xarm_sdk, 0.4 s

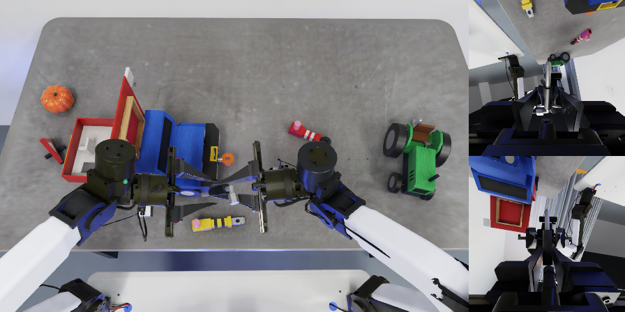R 199 18 253, -4 99 -11, -98 -6 -19, 17. L 203 33 232, 6 -94 -33, 98 0 18, 42. Camera 9 -5 835, 41 -1 -91, -1 -100 1
right.set_servo_cartesian([199.2, 17.8, 253.5, -120.1, 77.1, -27.0])
right.set_gripper_position(161)
left.set_servo_cartesian([202.7, 32.9, 231.8, 150.9, 67.8, 62.6])
left.set_gripper_position(404)

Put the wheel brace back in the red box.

right.set_servo_cartesian([199.3, 17.8, 253.4, -120.0, 77.1, -26.9])
right.set_gripper_position(0)
left.set_servo_cartesian([204.9, 28.2, 228.8, 150.9, 67.5, 63.1])
left.set_gripper_position(359)
